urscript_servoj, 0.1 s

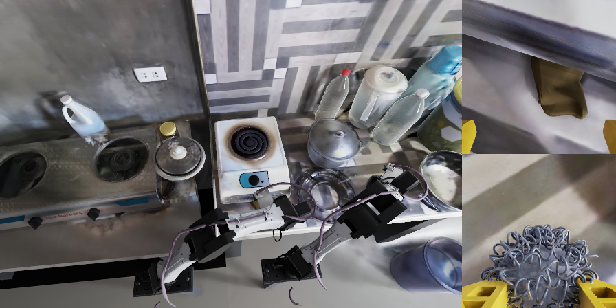R joints -63 121 75 -6 -17 -22, 281 -661 33, 54 -39 -75, -57 -82 1, 38. L joints -73 131 106 -70 -31 -94, 204 -151 57, 48 22 -85, 34 -94 -5, 93. Camera -93 -29 978, 53 -2 -85, -9 -100 -3
servoj([-1.0931, 2.1099, 1.3015, -0.0997, -0.3000, -0.3809]) # right
rq_move(151) # right
servoj([-1.2815, 2.2929, 1.8498, -1.2141, -0.5456, -1.6326]) # left
rq_move(2) # left

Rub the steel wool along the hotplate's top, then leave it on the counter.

servoj([-1.0961, 2.1530, 1.3270, -0.1001, -0.3105, -0.3771]) # right
rq_move(179) # right
servoj([-1.2754, 2.3435, 1.9473, -1.2578, -0.5207, -1.7045]) # left
rq_move(0) # left
